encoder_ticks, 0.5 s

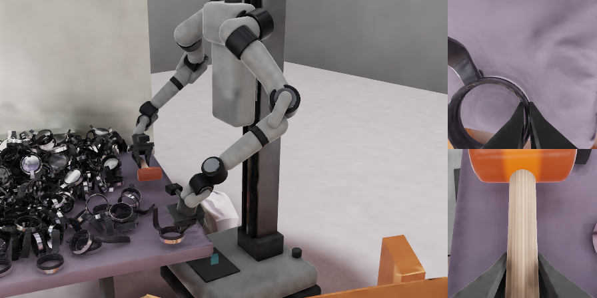R joints 36 57 6 -98 -9 -21 -55, 269 -278 48, 11 61 -79, 98 -18 1, 27. L joints 12 51 -16 -94 -25 -5 -56, 362 245 44, 2 -41 -91, -100 -2 -2, 5. Torso joints 551. Base. Camera 968 1544 827, -47 -81 -34, -86 50 0
2462,2702,2121,930,1949,1809,1422,27,2181,2627,1867,973,1762,1993,1416,5,551,0,0,2048

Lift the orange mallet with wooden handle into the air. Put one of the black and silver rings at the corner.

2534,2805,2173,812,2032,1871,1437,0,2212,2687,1866,885,1795,2040,1421,0,551,0,0,2048
